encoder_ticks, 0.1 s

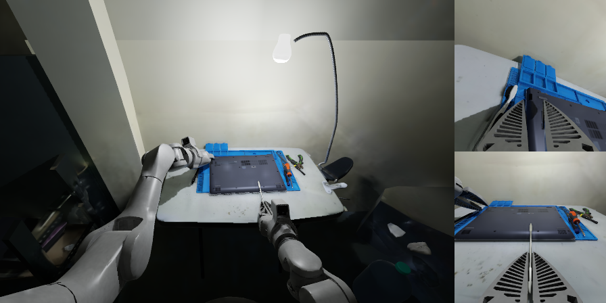R joints -80 -3 -14 -126 1 -31 -11, 521 -125 24, 90 6 -44, 7 -100 0, 5. L joints 20 0 -1 -71 -35 52 12, 784 114 42, 74 -27 -62, 6 -89 45, 33. Base. Camera 50 25 624, 81 0 -59, 0 -100 0
1140,2010,1886,620,2059,1692,1919,5,2277,2043,2036,1240,1653,2639,2186,33,0,0,2048

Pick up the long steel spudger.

1129,2013,1876,616,2053,1698,1910,3,2277,2043,2036,1240,1653,2639,2186,34,0,0,2048
